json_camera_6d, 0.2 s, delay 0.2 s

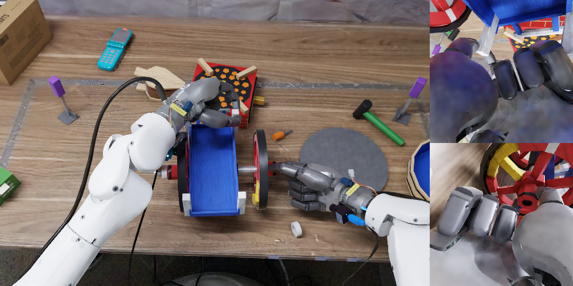R 119 56 882, -99 -14 7, -5 -16 -99, 28, tips -53 -141 238, -50 -180 238, -21 -141 139, -5 -146 136, 10 -155 126. L 49 -63 884, 65 36 67, -15 -80 57, 13, tips -42 152 224, -43 173 223, -19 147 133, 3 148 132, 18 156 121. Camera 848, 1 -56 -83
{"right": {"position": [0.119, 0.056, 0.882], "rotation": [-0.145, 0.978, -0.149, -0.049, -0.158, -0.986], "gripper": 0.028, "thumb": [-0.053, -0.141, 0.238], "index": [-0.050, -0.180, 0.238], "middle": [-0.021, -0.141, 0.139], "ring": [-0.005, -0.146, 0.136], "little": [0.010, -0.155, 0.126]}, "left": {"position": [0.049, -0.063, 0.884], "rotation": [-0.746, 0.474, 0.468, -0.151, -0.805, 0.574], "gripper": 0.013, "thumb": [-0.042, 0.152, 0.224], "index": [-0.043, 0.173, 0.223], "middle": [-0.019, 0.147, 0.133], "ring": [0.003, 0.148, 0.132], "little": [0.018, 0.156, 0.121]}}

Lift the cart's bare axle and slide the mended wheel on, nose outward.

{"right": {"position": [0.106, 0.056, 0.881], "rotation": [-0.144, 0.979, -0.146, -0.046, -0.154, -0.987], "gripper": 0.000, "thumb": [-0.053, -0.141, 0.238], "index": [-0.050, -0.180, 0.238], "middle": [-0.021, -0.141, 0.139], "ring": [-0.005, -0.146, 0.136], "little": [0.010, -0.155, 0.126]}, "left": {"position": [0.050, -0.063, 0.883], "rotation": [-0.745, 0.473, 0.470, -0.149, -0.805, 0.574], "gripper": 0.000, "thumb": [-0.042, 0.152, 0.224], "index": [-0.043, 0.173, 0.223], "middle": [-0.019, 0.147, 0.133], "ring": [0.003, 0.148, 0.132], "little": [0.018, 0.156, 0.121]}}
